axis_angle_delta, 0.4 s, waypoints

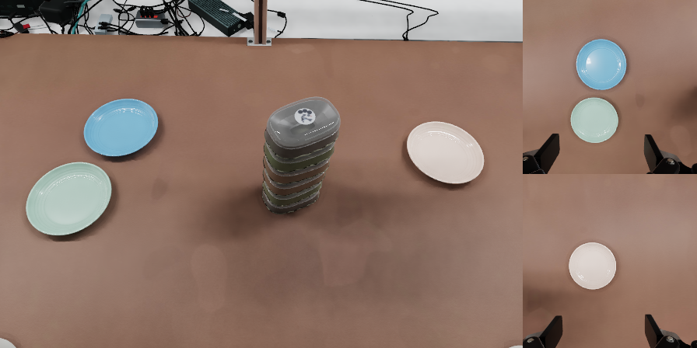R 534 -561 477, 3 0 -100, 0 -100 0, 88. L 520 373 463, 2 -1 -100, -22 -97 0, 88. Camera 0 0 802, 51 0 -86, 1 -100 1

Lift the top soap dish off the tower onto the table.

left position: -6.9 -15.5 -4.1; rotation: 0.01 0.00 -1.00 20.5
